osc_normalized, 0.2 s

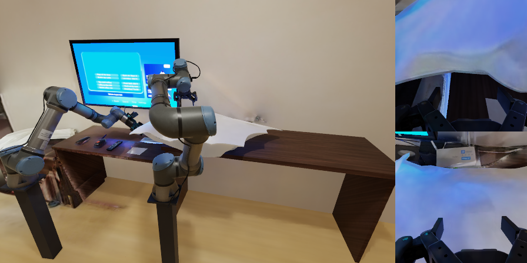R 380 -513 279, 47 -2 -88, 1 -100 2, 88. L 560 -132 -20, -7 -82 -57, -100 8 1, 88. Camera -903 -745 639, 91 11 -39, 12 -99 0

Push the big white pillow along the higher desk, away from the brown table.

[0.000, 0.000, 0.000, 0.000, 0.000, 0.000, -1.00, -0.061, -0.053, 0.016, 0.002, 0.002, 0.016, -1.00]
